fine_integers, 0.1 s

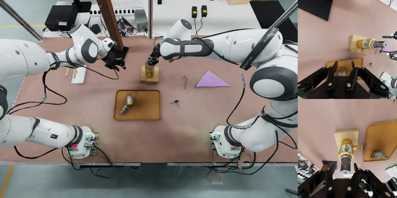R 520 11 225, 8 51 -86, -99 14 -1, 68. L 445 220 225, 0 -40 -91, 1 -91 40, 52. Camera -53 17 935, 35 1 -94, -1 -100 -1
51981,1100,22468,-17716,20223,4719,6777,44538,22002,22452,27252,117,-28,5185

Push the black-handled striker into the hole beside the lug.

51563,57,24646,-17809,20372,4856,6726,44549,21990,22446,27237,119,-32,5193
